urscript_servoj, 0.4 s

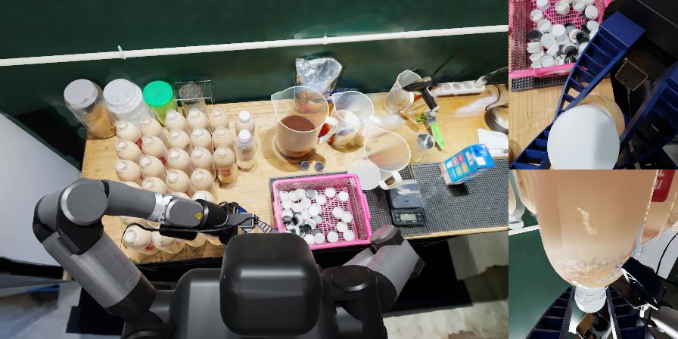R joints 134 -170 -62 -130 -83 -80 21, 233 8 227, 69 69 19, -70 71 -2, 37. L joints 45 157 41 -139 -20 -4 -18, 235 15 167, -2 -61 -80, -100 4 0, 70. Camera 37 -1 1144, 38 -1 -92, -2 -100 0
servoj([2.3439, -2.9687, -1.0829, -2.2688, -1.4465, -1.4047, 0.3603]) # right
rq_move(163) # right
servoj([0.7874, 2.7378, 0.7240, -2.4194, -0.3463, -0.0707, -0.3083]) # left
rq_move(80) # left

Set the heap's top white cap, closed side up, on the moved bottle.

servoj([2.3461, -2.9811, -1.0716, -2.2484, -1.4378, -1.4236, 0.3682]) # right
rq_move(173) # right
rq_move(181) # left
